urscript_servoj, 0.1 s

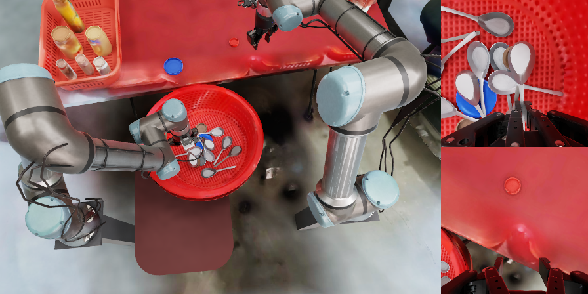R joints 102 -64 83 -110 -90 -197, 616 -225 149, 0 0 -100, 49 -87 0, 54. L joints 22 -64 125 -151 -90 -88, 305 111 -65, 0 1 -100, -35 94 1, 8. Camera -151 -7 1116, 34 -2 -94, -9 -100 -1
servoj([1.7878, -1.1086, 1.4478, -1.9148, -1.5689, -3.4300]) # right
rq_move(97) # right
servoj([0.3910, -1.1130, 2.1810, -2.6364, -1.5737, -1.5333]) # left
rq_move(232) # left

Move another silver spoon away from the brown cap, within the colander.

servoj([1.7646, -1.2321, 1.5815, -1.9213, -1.5690, -3.4549]) # right
rq_move(96) # right
servoj([0.4818, -1.0883, 2.1702, -2.6496, -1.5722, -0.9817]) # left
rq_move(254) # left
